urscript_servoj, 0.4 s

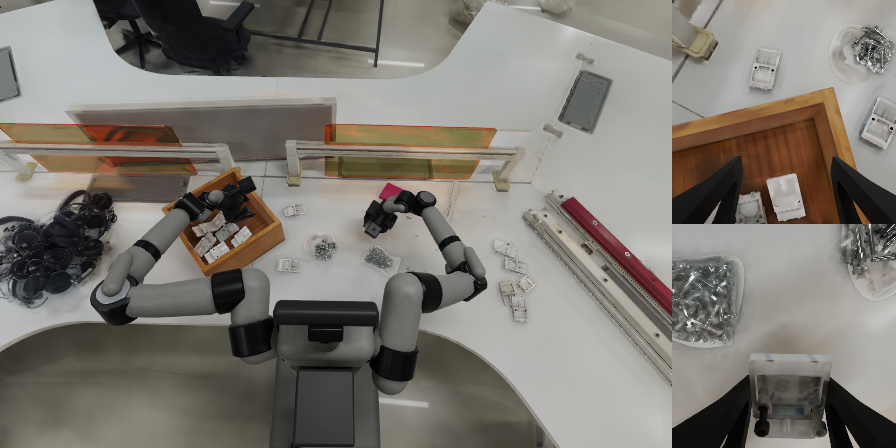R joints -32 46 -34 -90 -23 -44 -78, 446 -144 98, -11 35 -93, 49 84 26, 44. L joints -24 94 -21 -126 46 23 -44, 440 264 225, 32 -51 -80, -89 -45 -7, 57. Camera -163 -9 1229, 48 -1 -88, 2 -100 2
servoj([-0.5653, 0.7987, -0.5857, -1.5738, -0.3980, -0.7670, -1.3559]) # right
rq_move(130) # right
servoj([-0.4189, 1.6418, -0.3752, -2.1982, 0.8042, 0.4037, -0.7715]) # left
rq_move(95) # left

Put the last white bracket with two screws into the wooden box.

servoj([-0.4971, 0.9693, -0.5747, -1.6613, 0.0869, -0.7760, -1.2488]) # right
rq_move(255) # right
servoj([-0.2792, 1.6045, -0.4547, -2.2779, 0.7402, -0.1388, -0.6846]) # left
rq_move(80) # left
